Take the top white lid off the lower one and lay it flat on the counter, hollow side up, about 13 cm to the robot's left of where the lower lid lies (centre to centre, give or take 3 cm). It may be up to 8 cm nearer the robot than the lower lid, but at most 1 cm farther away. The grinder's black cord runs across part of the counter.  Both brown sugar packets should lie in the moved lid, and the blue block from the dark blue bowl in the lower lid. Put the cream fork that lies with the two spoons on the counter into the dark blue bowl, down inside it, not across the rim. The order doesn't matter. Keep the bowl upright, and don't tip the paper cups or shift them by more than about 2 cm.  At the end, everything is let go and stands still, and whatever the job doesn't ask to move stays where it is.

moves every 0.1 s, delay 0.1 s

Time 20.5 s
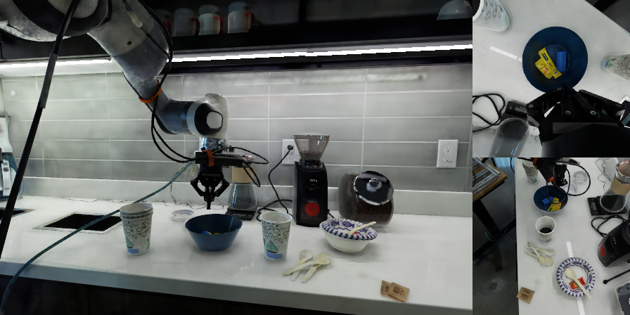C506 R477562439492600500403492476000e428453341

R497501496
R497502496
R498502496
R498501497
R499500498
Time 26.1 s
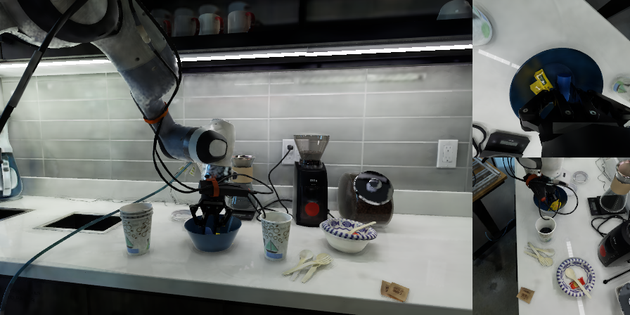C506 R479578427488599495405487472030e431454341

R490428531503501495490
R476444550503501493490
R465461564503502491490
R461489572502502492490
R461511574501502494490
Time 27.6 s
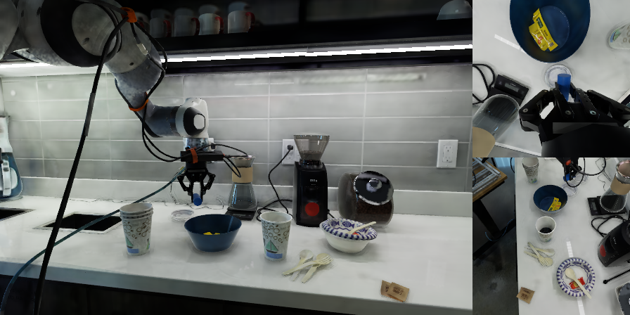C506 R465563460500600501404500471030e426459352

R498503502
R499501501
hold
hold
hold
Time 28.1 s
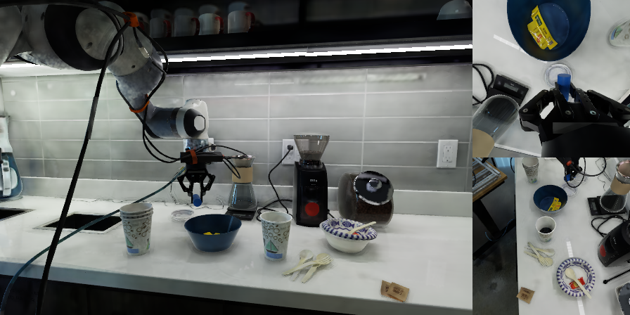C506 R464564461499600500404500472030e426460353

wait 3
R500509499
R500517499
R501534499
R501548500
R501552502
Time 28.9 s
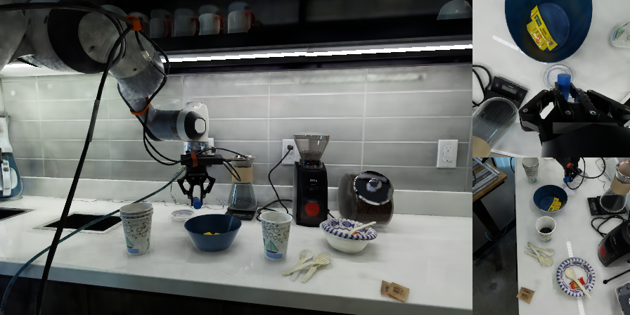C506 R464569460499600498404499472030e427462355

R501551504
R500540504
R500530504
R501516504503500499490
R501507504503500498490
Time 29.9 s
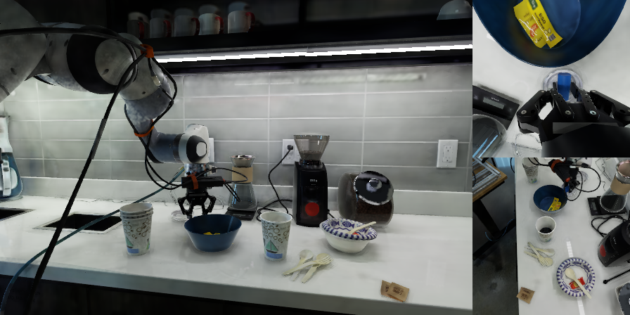C506 R465585461499600499404499472039e430468359

hold
R499501498
R499499498
R499498498
R500497498
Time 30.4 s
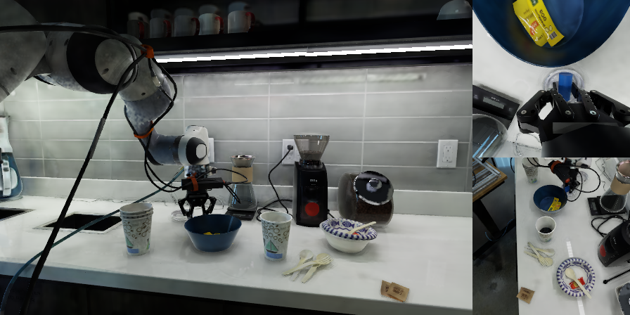C506 R465586462500600500404500472039e430468359

R500497498
R500486498
R499476499
R502456496499501500500
R504441492
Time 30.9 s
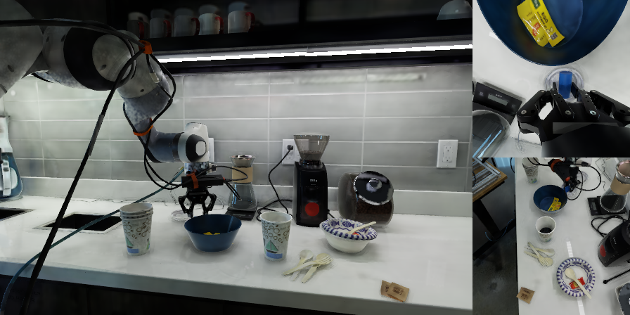C506 R466581462501600502404502472039e429465356

R519436479498505502526
R532436468499509503526
R550448455500513504523
R560460445500515504513
R564469440500515505500
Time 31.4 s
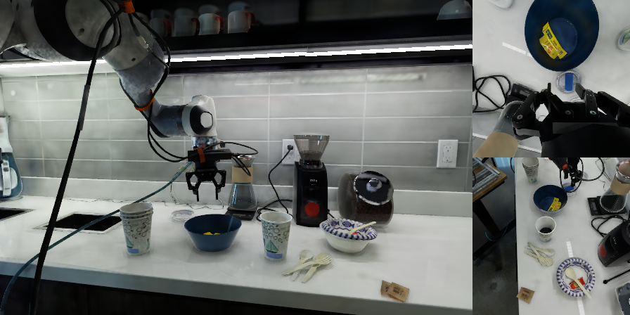C506 R480558453504600502401504483066e428457348

R562473440500515505500
R561476442501515505500
R560478443502516505500
R560483444502516505500
R561487444502516505500
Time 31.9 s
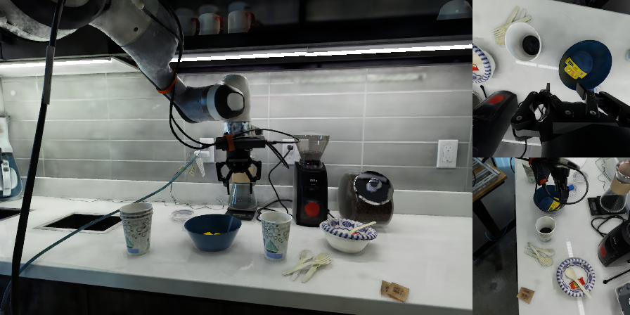C506 R508549430505600504400504506066e431452338

R562492445503516504500
R564495448503517504500
R566499450504517504500
R569501453504517504500
R571510455505517504500
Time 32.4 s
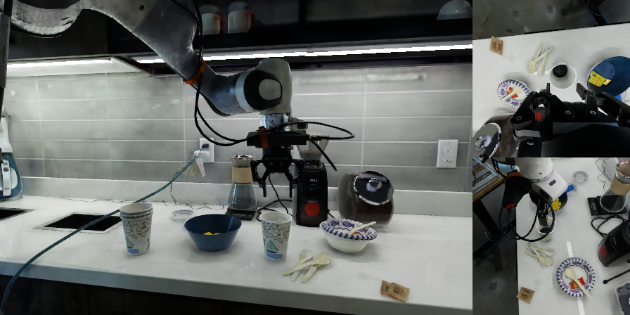C506 R534545406506600506405504530066e437453332

R573517457505517504500
R573529459504516504500
R574537461504515503500
R572547464504514503500
R572554467504514503500
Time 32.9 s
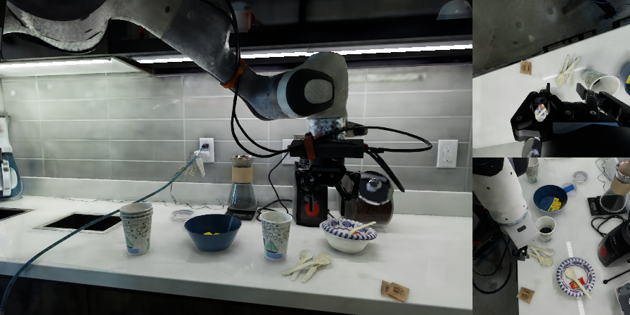C506 R559552384508600507413503549066e448461329

R571557469504513502500
R571559470504513501500
R560550478504511501500
R550541485504509501500
R533527497504506501500
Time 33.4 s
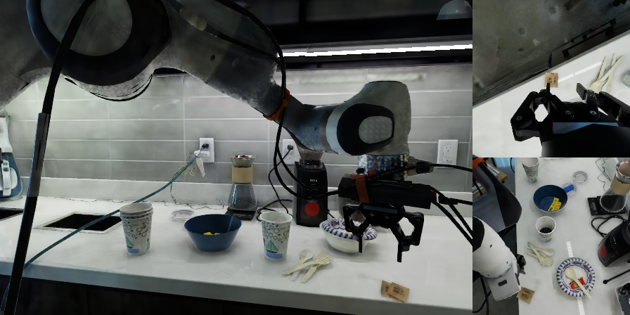C506 R578568370509599506420503560066e461476327

R519515504504504502500
R509508508503503503500
R504504508503502503500
R501505506503502504500
R500507506503501504500
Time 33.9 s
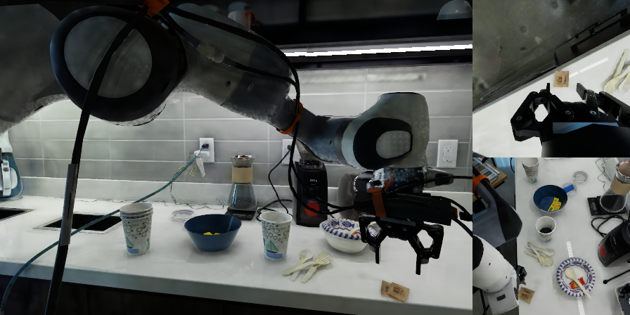C506 R584572369510599507422503563066e465485327

R502506505502501503500
R505501504
R507495503
R506492502
R503492501
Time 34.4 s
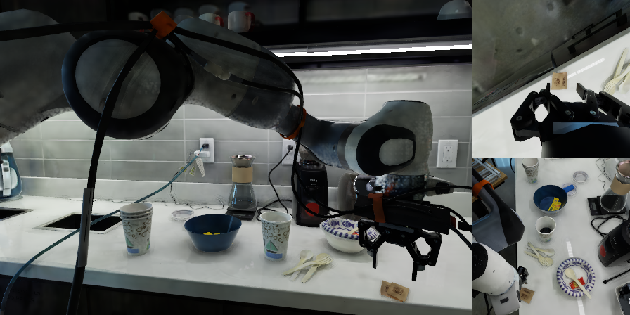C506 R584575370507599508423500564066e467489328

R501495500
R499498500
R497500500
R497501500
R497501499
R498501499
R498501499
R498501499
R498500499
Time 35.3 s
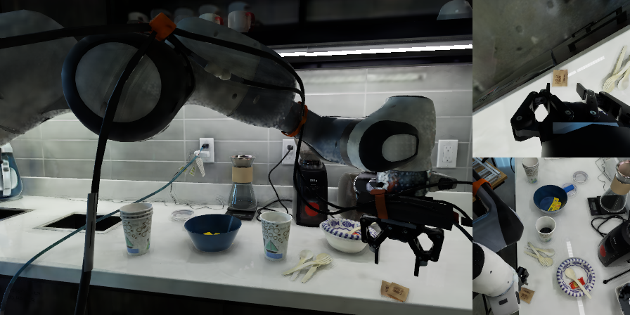C506 R585574370507599509423500564066e467490327

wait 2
R499498499
R500498499
R503506503501496499500
R506514507502492499500
R509527511503490498500
R514538514503489498500
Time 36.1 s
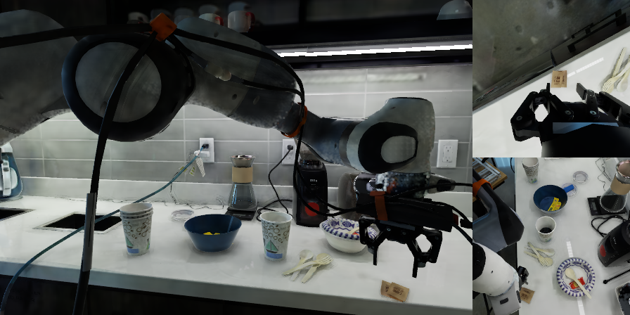C506 R584576371506599510420499561066e467491328

R516538511503492498500
R517535508503494497500
R516525505503496497500
R515516503503497497500
R515509503503498497500
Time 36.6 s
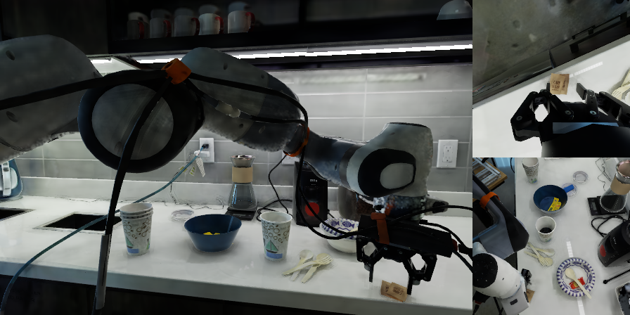C506 R584587373504599511417498556066e469498328

R514507503502498497500
R512507503502498497500
R511509503502498497500
R510509503502498497500
R510509503502498497500
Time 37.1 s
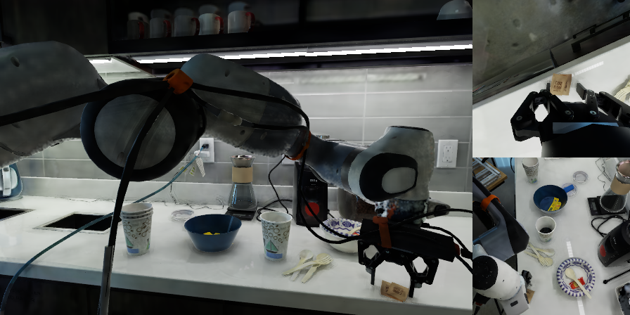C506 R585587373505599511417498556066e469500328

R510508503502498497500
R510507503502498497500
R510506503502498497500
R510506503502498497500
R509506503
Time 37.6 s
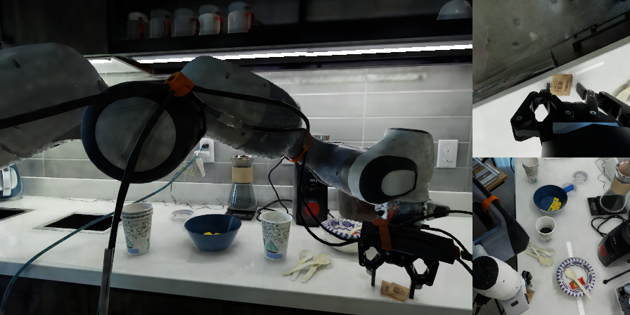C506 R586588374506599511416499555066e470501328

R507505502
R505505501
R504505501
R502505501
R501505501
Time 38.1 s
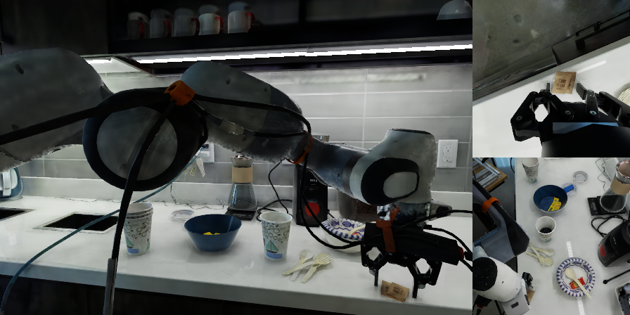C506 R588588374508599513416500554066e470502328

R500505500
R499505500
R498505500
R498505500
R498505500
R498505500
R498505500
R497502500
R497498500500500502500
R497497500500500502489
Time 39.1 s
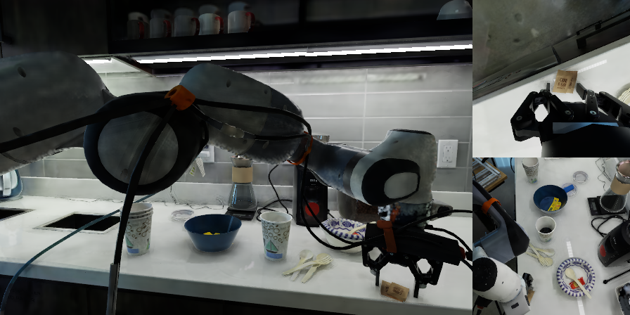C506 R588588374508599513416500554066e470503328

R497496500500500502489
R496497500500500502481
R493498501500500503489
R493498501500500503460
R491500501499500503460
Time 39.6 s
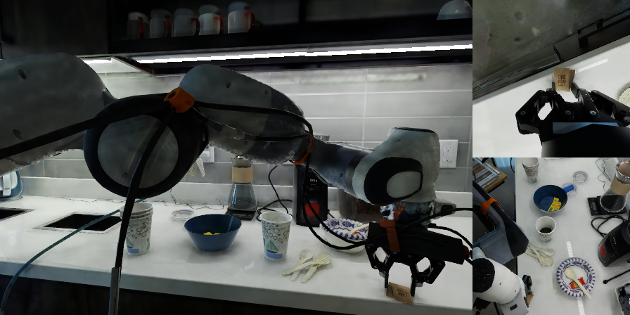C506 R590587374509599514416500555042e470504328

R491500501499500503460
R491500501499500503461
R491500501499500503461
R491500501499500503461
R491500501499500503490
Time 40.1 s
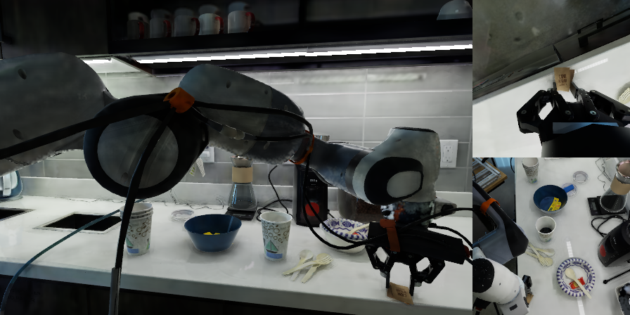C506 R590587374509599514416500555039e470503328

R491500501499500503490
R491500501499500503490
R491500501499500503490
R491500501499500503490
R491500501499500503490
R490492502499500503490
R488483504499500503490
R479476512499500503490
R470469520
R467466521
R467464520
R476469510
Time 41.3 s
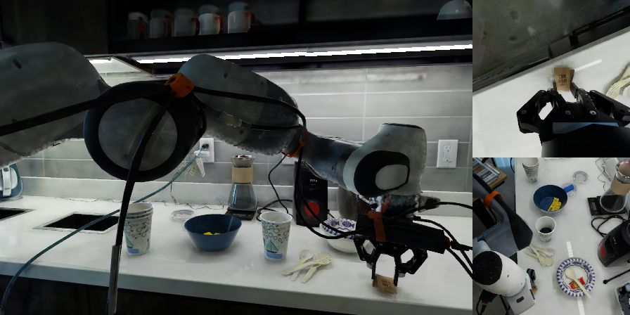C506 R584584380506599514415497552039e469499330

R484476501499503499490
R491482494499503499490
R495485492499504499490
R497485492499504498490
R498484493499504498490
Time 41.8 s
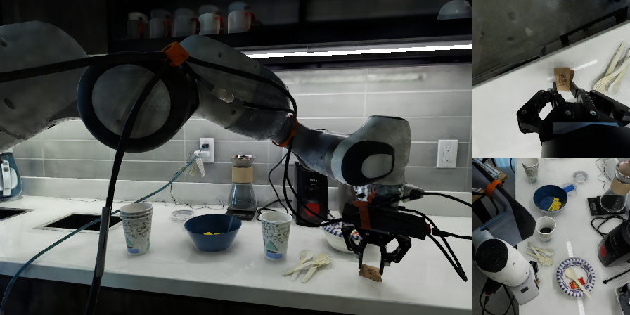C506 R580581384505599514415497552039e466491331

R497485493499503499490
R495489494
R495496495
R495502497
R497506499
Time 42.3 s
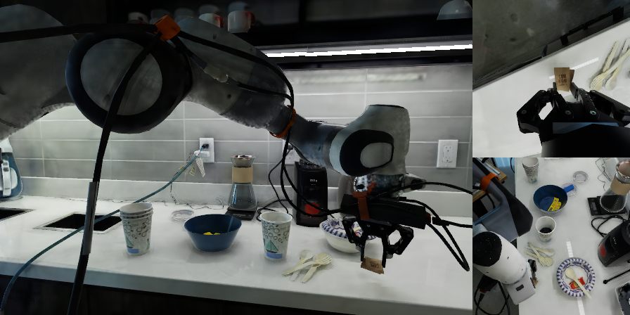C506 R579576382507599513416498555039e465487330

R500506500
R502504501
R503501502
R503500502
R503500502
R503500502
R503500502
R503500502
R503500501
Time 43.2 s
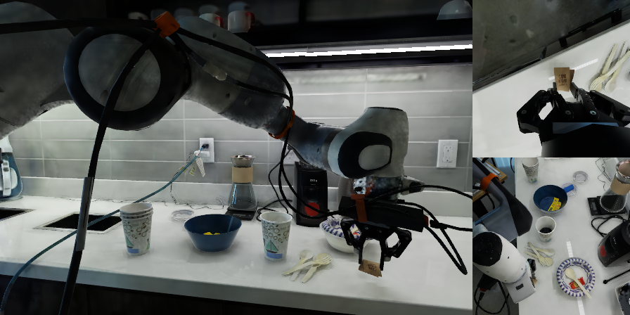C506 R578577382506599513416498555039e465486330

R503501501
R502502500
R501502500
hold
hold
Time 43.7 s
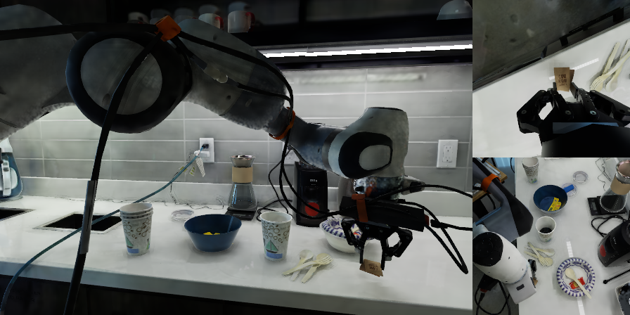C506 R579578382507599513416498555039e465487330

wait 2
R498499499
R498500499
R498500499
R494494502
R490488506500499500490
R481473515499497500490
R472459522499496500490
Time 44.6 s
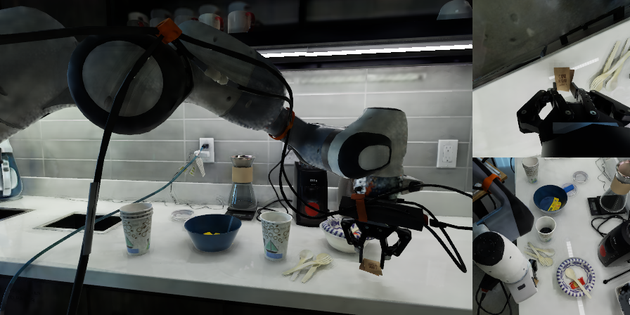C506 R579576384507599514416499554039e464485331

R462446527499495500490
R454439528499495501490
R447441530498495501490
R443446531498495501490
R437458538498493501490
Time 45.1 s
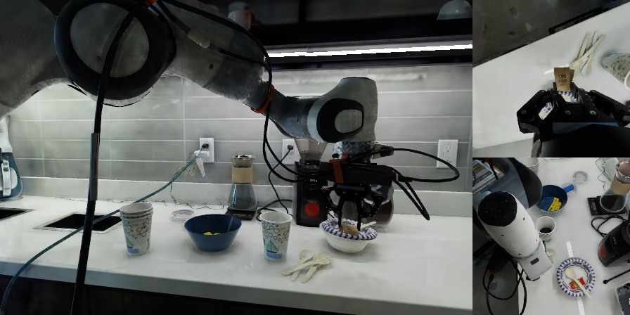C506 R568556399508599515412500548039e457475334

R432468543498492501490
R428482549498490502490
R426492552498490501490
R426500553498489501490
R427503554498489501490
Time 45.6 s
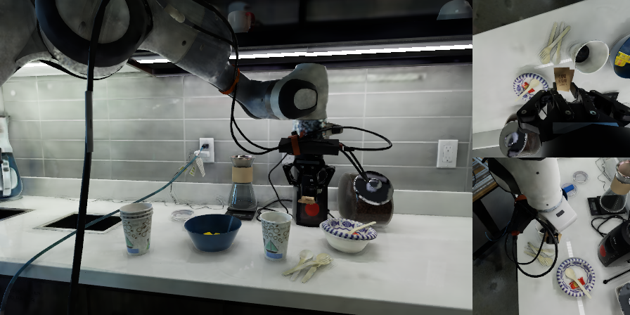C506 R545548420505599514407499536038e447466339

R429505554500489501490
R432505555501489501490
R433508554501489503490
R434510554502489503490
R434514555502489505490
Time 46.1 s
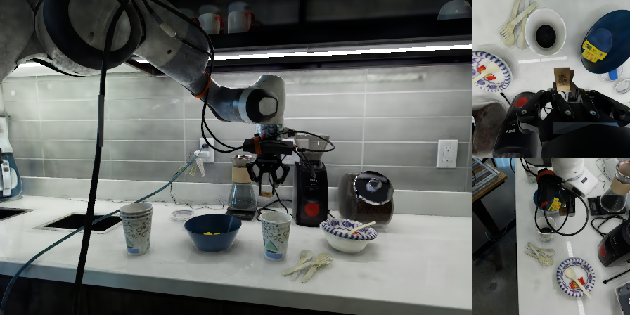C506 R520551443498599515403495522038e441465346

R434518555503489507490
R434521556503490509490
R435522558504490511490
R434522560504490513490
R434521562504489514490
